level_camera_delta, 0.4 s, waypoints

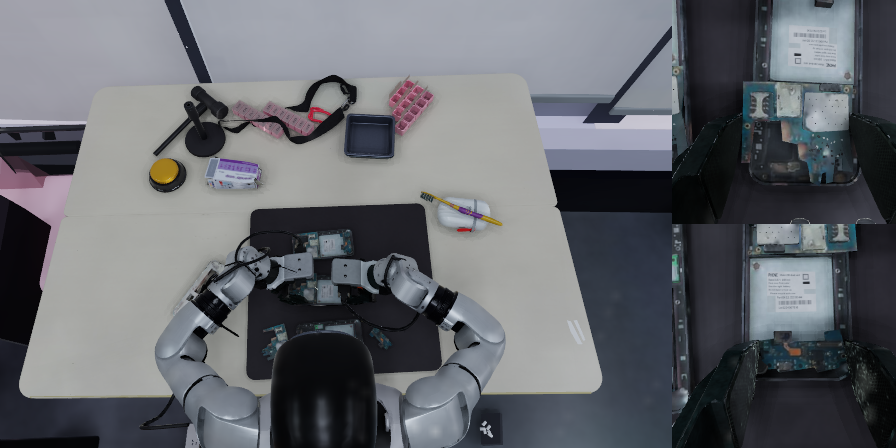R 1 970 260, -58 81 1, 2 0 100, 48. L -85 972 265, 58 82 -4, 2 -7 -100, 60. Camera 989, -2 92 38, 100 2 0

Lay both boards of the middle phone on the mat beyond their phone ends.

R501492498499500499489 L501496495498501501489
